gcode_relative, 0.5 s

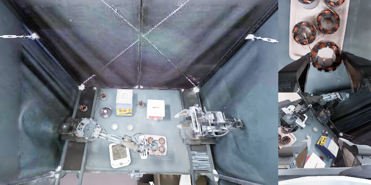R -5 -227 422, 1 89 -45, 64 34 69, 64. L -130 -64 85, 4 -37 -93, -99 -11 0, 58. Camera -178 5 1151, 44 0 -90, 2 -100 1

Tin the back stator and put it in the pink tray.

T1 G91 G1 X0.0 Y0.0 Z0.0 A0.0 B0.0 C0.0 S65.2
T2 G91 G1 X-1.0 Y1.9 Z-48.9 A0.0 B0.0 C0.0 S43.7
